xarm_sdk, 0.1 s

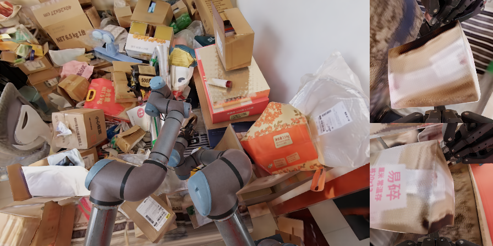R 722 -121 183, 77 -53 -36, 17 -37 91, 0. L 827 -58 198, 4 -30 -95, -33 89 -30, 0. Camera 138 41 1095, 56 -11 -82, -23 -97 -2
right.set_servo_cartesian([721.5, -121.3, 183.0, 111.5, -11.0, 51.1])
right.set_gripper_position(4)
left.set_servo_cartesian([826.6, -58.4, 197.9, -162.5, -3.6, -160.6])
left.set_gripper_position(3)

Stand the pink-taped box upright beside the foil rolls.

right.set_servo_cartesian([729.5, -122.3, 179.8, 110.9, -10.3, 51.6])
right.set_gripper_position(1)
left.set_servo_cartesian([832.5, -57.5, 191.8, -162.5, -2.7, -159.8])
left.set_gripper_position(2)
